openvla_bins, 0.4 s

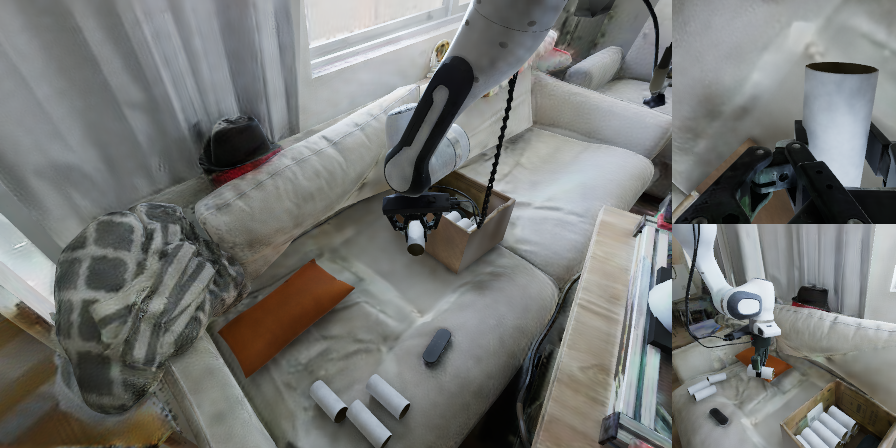R 214 35 865, 22 80 56, -95 4 31, 43. Camera 1071, -6 -71 -70

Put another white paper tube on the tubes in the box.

194 76 169 135 177 156 11
